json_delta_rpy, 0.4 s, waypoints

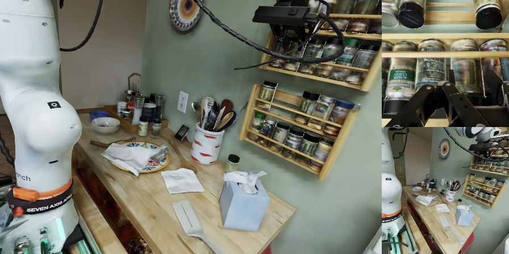R 645 -229 565, 71 0 -70, 0 100 1, 46. Camera -81 -524 514, 69 63 -37, 71 -68 17

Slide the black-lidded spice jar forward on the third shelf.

{"arm": {"position": {"x": 17.7, "y": -0.9, "z": 0.9}, "rotation": {"roll": -0.1, "pitch": 0.3, "yaw": 0.1}, "grip": 0.53}}
